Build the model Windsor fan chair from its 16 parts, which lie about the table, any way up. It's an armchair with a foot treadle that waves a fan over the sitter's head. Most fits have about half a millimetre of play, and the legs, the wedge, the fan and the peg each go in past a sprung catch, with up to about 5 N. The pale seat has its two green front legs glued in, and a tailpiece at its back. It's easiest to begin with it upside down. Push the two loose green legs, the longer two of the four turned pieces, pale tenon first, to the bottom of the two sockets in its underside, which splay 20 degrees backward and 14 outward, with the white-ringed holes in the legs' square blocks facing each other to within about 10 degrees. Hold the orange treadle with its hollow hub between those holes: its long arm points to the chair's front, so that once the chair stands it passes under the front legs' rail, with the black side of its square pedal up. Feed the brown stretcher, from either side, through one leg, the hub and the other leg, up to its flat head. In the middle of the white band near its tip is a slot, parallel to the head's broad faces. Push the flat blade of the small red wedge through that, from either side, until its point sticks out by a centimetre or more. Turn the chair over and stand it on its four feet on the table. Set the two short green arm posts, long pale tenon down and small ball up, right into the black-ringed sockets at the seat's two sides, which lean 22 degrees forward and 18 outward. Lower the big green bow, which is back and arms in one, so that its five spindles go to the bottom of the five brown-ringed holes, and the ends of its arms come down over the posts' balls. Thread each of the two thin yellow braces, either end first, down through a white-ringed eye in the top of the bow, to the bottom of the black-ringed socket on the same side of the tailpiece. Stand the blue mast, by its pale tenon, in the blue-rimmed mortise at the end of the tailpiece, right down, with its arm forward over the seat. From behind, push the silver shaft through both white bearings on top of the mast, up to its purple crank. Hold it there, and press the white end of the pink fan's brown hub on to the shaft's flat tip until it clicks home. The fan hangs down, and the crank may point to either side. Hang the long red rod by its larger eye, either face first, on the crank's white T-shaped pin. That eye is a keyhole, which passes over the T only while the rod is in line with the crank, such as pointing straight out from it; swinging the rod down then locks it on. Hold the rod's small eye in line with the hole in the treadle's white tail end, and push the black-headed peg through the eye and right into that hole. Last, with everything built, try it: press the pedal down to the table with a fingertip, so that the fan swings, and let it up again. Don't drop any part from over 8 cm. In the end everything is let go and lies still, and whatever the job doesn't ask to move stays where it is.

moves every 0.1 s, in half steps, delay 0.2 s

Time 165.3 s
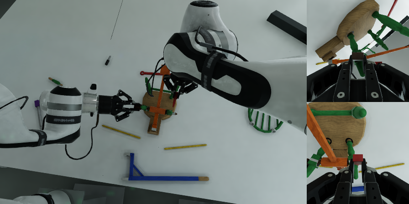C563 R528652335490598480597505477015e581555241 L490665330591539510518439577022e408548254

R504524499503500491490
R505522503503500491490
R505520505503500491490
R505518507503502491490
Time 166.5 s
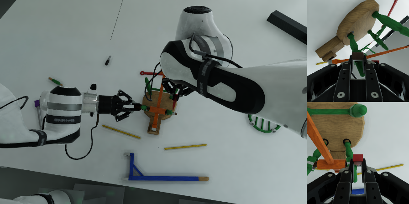C563 R528655334494598481597502478015e581556241 L490665330591539510518439577022e408548254

R498502502
R496500503
R496498503
R498498502
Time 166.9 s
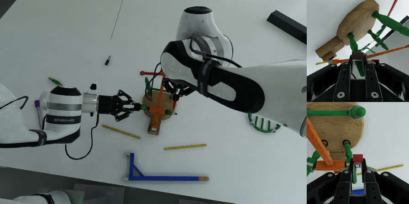C563 R528655334494598481597502477015e581556242 L490665330591539510518439577022e408548254

R498498502
R499498504
R498498502
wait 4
L504500499
L508500499
L512500498
L516502497
L516502497
L514502498
L512502498
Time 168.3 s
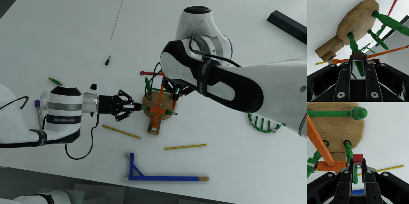C563 R528655334494598481597502477015e581556242 L490665330591539510518439577022e408548254

L510502498
L510502496
L510502496
L510502496
L508502499
L506502499
